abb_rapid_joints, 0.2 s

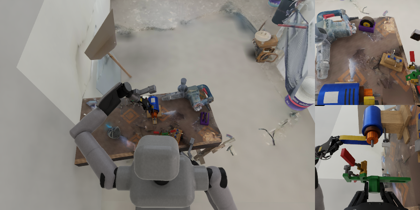R joints -35 25 -20 -108 91 13 24, 302 -25 133, 72 69 0, 0 1 -100, 22. L joints -84 43 83 -83 -37 37 -64, 491 76 262, 5 -54 -84, -100 -9 0, 21. Camera -120 -3 1292, 52 3 -85, 1 -100 -3
T_ROB_R: MoveAbsJ [-35.3,24.5,-19.8,-108.2,91.4,13.0,23.6], vmax, fine, tool0;
T_ROB_R: g_MoveTo 22.0;
T_ROB_L: MoveAbsJ [-83.6,43.1,83.1,-82.9,-36.8,37.0,-64.1], vmax, fine, tool0;
T_ROB_L: g_MoveTo 21.3;

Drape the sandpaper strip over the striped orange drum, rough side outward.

T_ROB_R: g_MoveTo 0.0;
T_ROB_L: MoveAbsJ [-83.4,40.5,83.3,-82.2,-37.1,38.0,-62.6], vmax, fine, tool0;
T_ROB_L: g_MoveTo 16.3;
